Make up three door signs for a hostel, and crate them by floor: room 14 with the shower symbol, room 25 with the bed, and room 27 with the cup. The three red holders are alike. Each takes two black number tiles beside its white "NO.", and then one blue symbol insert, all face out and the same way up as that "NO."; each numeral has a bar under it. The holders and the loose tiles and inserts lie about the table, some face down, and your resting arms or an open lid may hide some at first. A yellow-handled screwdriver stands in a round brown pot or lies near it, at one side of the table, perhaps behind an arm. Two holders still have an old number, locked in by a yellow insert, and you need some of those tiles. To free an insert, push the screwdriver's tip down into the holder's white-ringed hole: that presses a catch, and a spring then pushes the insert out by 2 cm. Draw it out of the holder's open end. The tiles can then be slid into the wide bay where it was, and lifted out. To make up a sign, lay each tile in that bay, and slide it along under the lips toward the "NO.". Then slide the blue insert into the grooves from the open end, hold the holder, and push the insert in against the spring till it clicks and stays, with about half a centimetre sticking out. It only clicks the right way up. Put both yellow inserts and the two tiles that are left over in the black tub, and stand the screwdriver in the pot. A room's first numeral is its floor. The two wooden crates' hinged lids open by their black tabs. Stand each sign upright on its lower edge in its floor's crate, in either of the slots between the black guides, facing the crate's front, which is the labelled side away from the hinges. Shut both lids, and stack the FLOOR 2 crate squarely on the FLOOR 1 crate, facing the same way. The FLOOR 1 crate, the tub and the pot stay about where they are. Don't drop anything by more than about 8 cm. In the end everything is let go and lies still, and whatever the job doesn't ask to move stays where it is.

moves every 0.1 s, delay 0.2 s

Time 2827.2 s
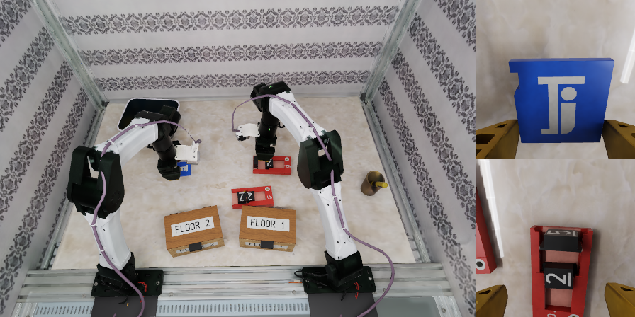C556 R514701387488599489500512599065 L442706374507600501508501400056

R499514509508502484500 L498504498
R496514509507501487500 L498504498
R494513507507500489500 L498504498
R497509508507501491500 L499504498
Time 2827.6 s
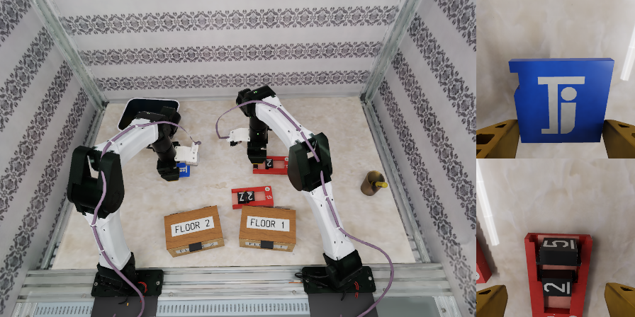C556 R511704387500600492502508600065 L441707374506600501507501400056

R500509507506501491500 L500504498
R501510507506500492500 L500504497
R500513507506500492500 L500503498
R498513506505499493500 L500501498
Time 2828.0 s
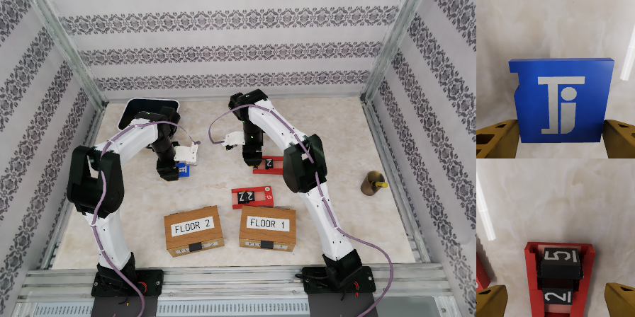C556 R509706387505600494502506600065 L441707374506600501507500400056

R498514506505500493500
R500514506505500494500
R502513507505500494500
R502511508505501495500
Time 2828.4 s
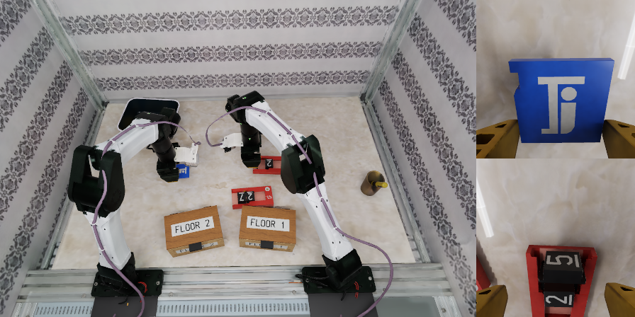C556 R508707386508600495501505600065 L441708373505600499507499400056

R502508509505501496500
R501508509505501496500
R501508509505500496500
R501507507504500496500
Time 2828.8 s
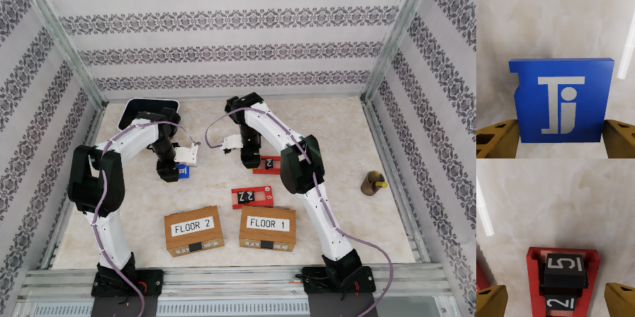C556 R508708386509599495501504600065 L440708373505600499507498400056

R501507504503500497500
R501506502
R501503501
R500499502
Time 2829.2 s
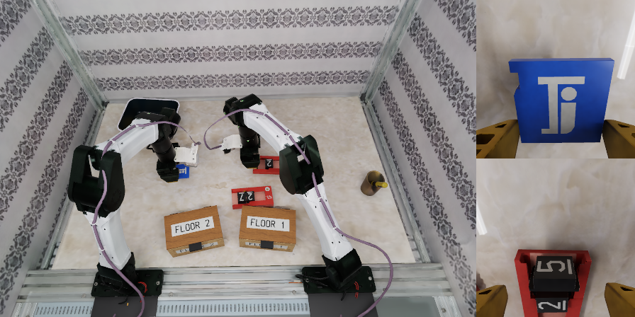C556 R508710387512599499501501600065 L440708373505600499507498400056

R500498501
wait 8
R500503501500501501500
R499507501501502501500
R499509501501503501500
R500508501501503501500
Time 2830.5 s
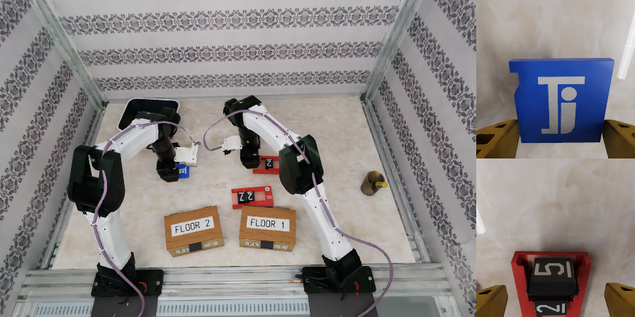C556 R508710388513599500501500600065 L441708373505600499507499400056

R501506501501503501500
R502506500500503501500
R504506498499503500500
R505506498499503500500
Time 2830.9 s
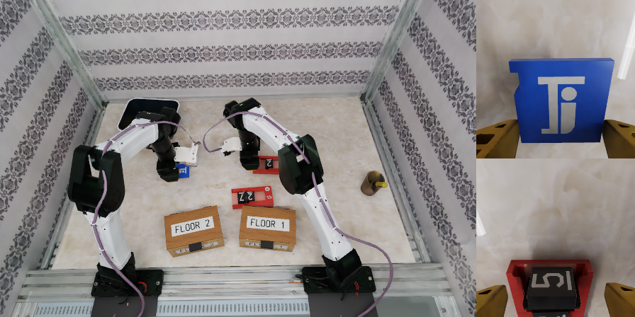C556 R508713388513599500503500600065 L441707373505600499507499400056

R503504498
R503503499
R502500500
hold
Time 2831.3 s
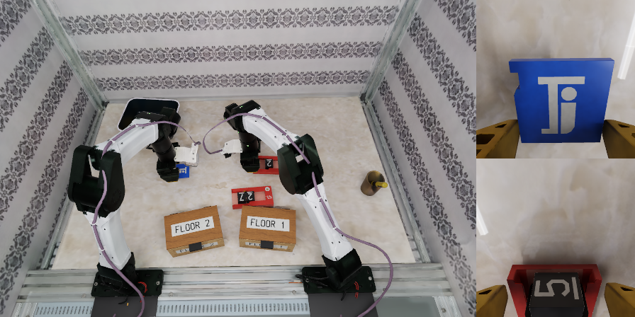C556 R509715387513599498504501600065 L441707373505600499507499400056

R502500499
R502500499
R502499499
R501497501
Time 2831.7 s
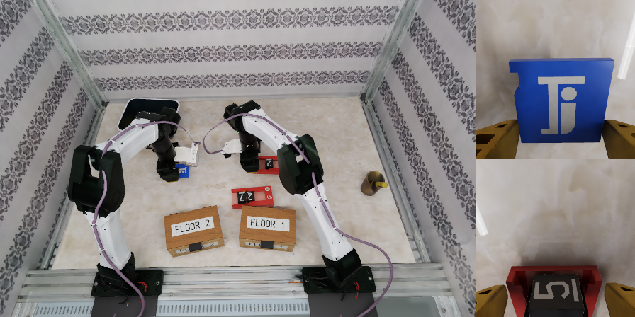C556 R509716387514599498504501600065 L441707373505600499507499400056

R501496501
R500494502
R499495501
R499495500
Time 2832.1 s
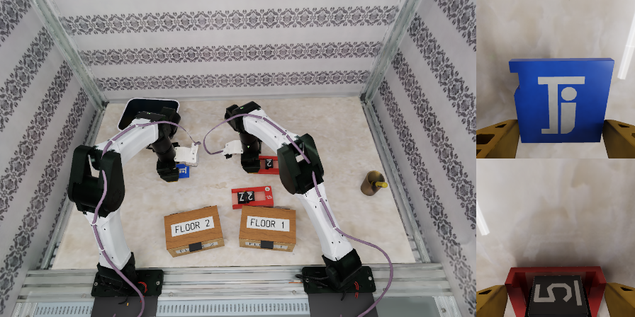C556 R510716387514599498505502600065 L441707373505600499507499400056

R499495500
R499494500
R499494500
R499494500
R499494500
R499495500
R499497500
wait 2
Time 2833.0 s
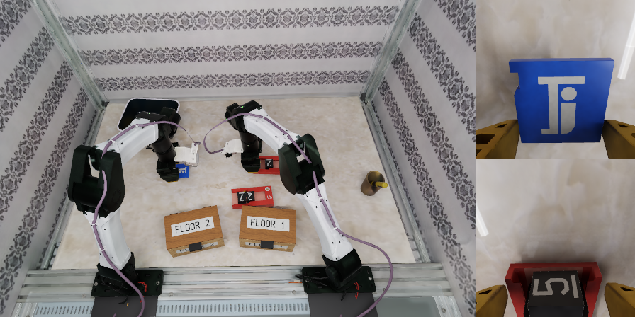C556 R510715387513599499505501600065 L441707373505600499507499400056

hold
R500500500500500500463
R500500500500500500463
R500500500500500500480
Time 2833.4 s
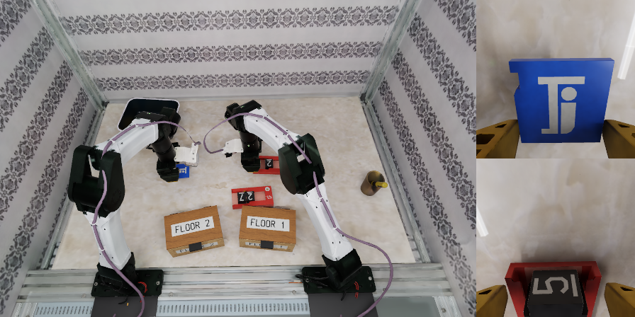C556 R510715387513599499505501600056 L441707373505600499507499400056

R500500500500500500494
R500500500500500500494
R500500500500500500494
R498493500500500501504
R496487500500499502500
R492485504502498510500
R488487507503498517500
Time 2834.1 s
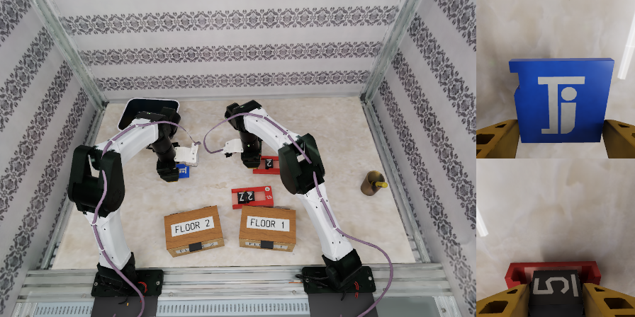C556 R509714388513599499505500600034 L441707373505600499507499400056

R489489506503497524500
R491490508504496528500
R493492508504496530500
R491491508505496531500
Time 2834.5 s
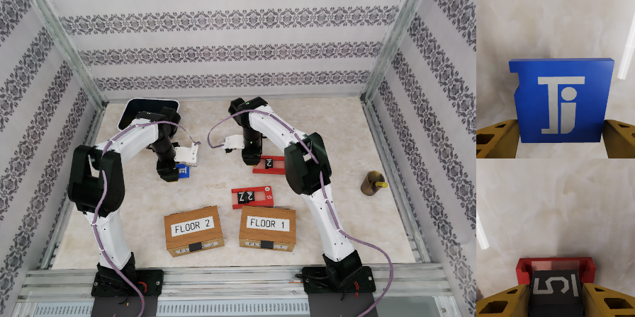C556 R508710387500600500506500600034 L441707373505600499507499400056

R489491508505495531500
R487491508506494532500
R488491508507494532500
R489492508507494532500
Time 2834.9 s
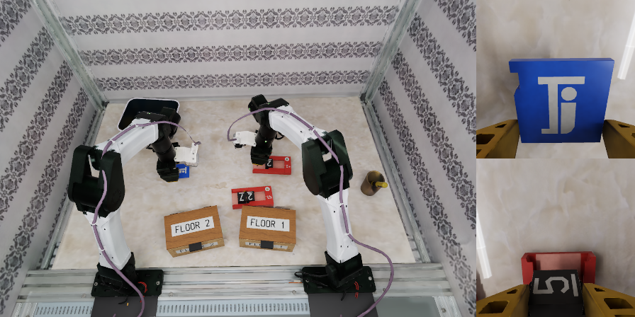C556 R511708387472596500507502600034 L441707373505600499507499400056

R490492508507495533500
R490492508508495533500
R491493507508494533500
R491492507509494533500
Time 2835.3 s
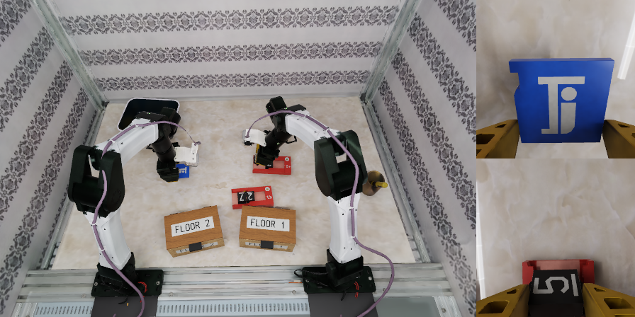C556 R512708387451587502507502600034 L441707373505600499507499400056

R491490506509494533500
R493489505509495533500
R495490504508495528500
R496491503508496523500
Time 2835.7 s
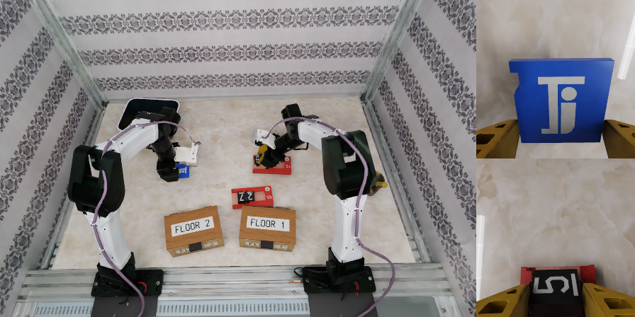C556 R513710387428569503507503600034 L441707373505600499507499400056

R496494502507496519500
R496498499505496516500
R498500499503497513500
R499503498502498511500
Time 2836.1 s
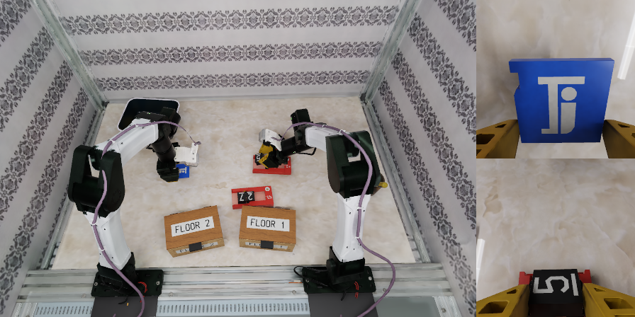C556 R514709387418558505507501600034 L441707373505600499507499400056

R500507497501498509500
R499507497500498508500
R498506498501498507500
R498506498501498506500
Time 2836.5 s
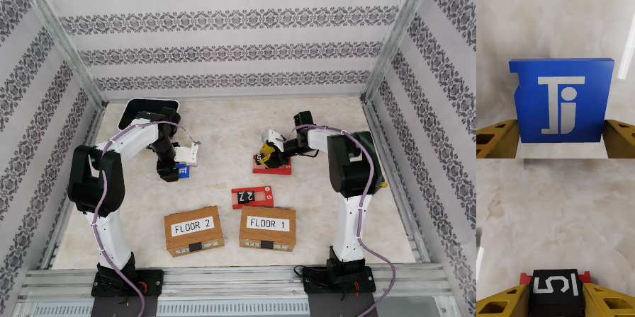C556 R514708387415552506507500600034 L441707373505600499507499400056

R498507497500498505500
R498507498500498505500
R498507498500498505500
R498507498499499504500
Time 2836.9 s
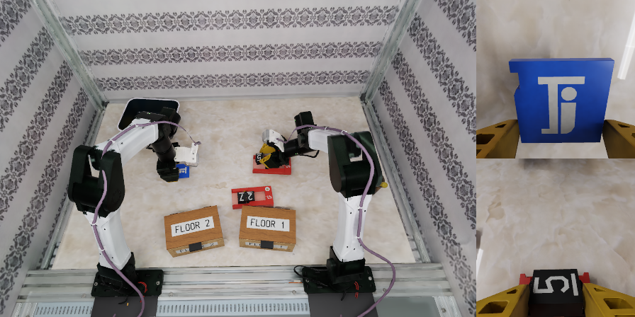C556 R514708387414551506506499600034 L441707373505600499507499400056

R499508498
R499508498
R500507499
R500504499
